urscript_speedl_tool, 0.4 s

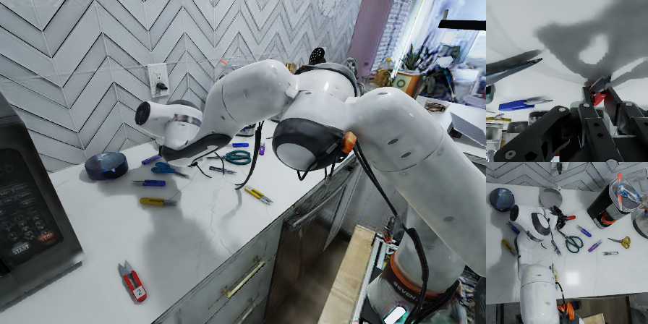R -131 461 845, 38 64 67, -87 1 49, 20. Camera 478, 3 53 85, 100 -5 0

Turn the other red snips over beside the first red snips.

speedl(in_tool([-0.020, -0.048, -0.097, -0.22, 0.61, -0.25]), a=5)
rq_move(255)
